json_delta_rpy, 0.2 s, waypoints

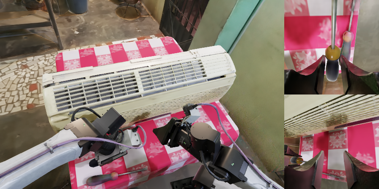R 202 -174 189, 84 36 -41, 11 -85 -52, 38. L 162 24 116, -4 -37 -93, -99 -9 8, 29. Camera -20 15 777, 54 -22 -81, -23 -97 11

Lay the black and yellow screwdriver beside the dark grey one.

{"right": {"position": {"x": 13.0, "y": -29.7, "z": -17.1}, "rotation": {"roll": 1.9, "pitch": 8.5, "yaw": -7.9}, "grip": 0.43}, "left": {"position": {"x": 2.9, "y": 13.3, "z": -22.6}, "rotation": {"roll": 14.1, "pitch": -1.2, "yaw": -2.1}, "grip": 0.00}}
